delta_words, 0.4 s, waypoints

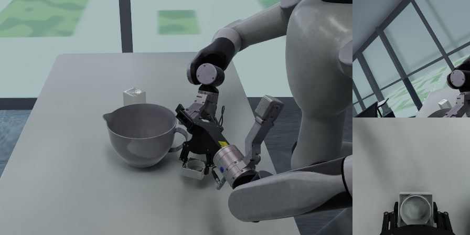R 55 748 1026, -17 88 -44, -92 3 40, 57. L 39 498 882, -45 -22 87, 75 44 50, 68. Camera 806, 0 50 87, 100 0 0

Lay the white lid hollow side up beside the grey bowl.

R right 9 down 33 near 7 tipaway 2 ccw 1 tipleft 1 close 40 L right 0 tipaway 0 open 1
